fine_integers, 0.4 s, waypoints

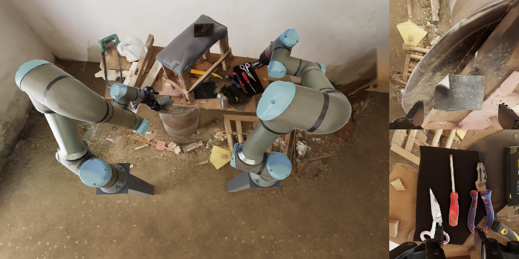R 576 -402 161, 26 17 -95, -42 91 4, 41. L 450 153 41, 28 -55 -79, 93 35 9, 88. Camera -152 -13 1092, 36 -2 -93, -4 -100 1
57632,-40158,16084,-6070,27788,1548,4062,45024,15281,4116,14648,20538,-4012,8760

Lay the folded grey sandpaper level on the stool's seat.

57640,-40160,16005,-6070,27786,1547,4017,46186,12709,537,14629,20547,-4009,8756
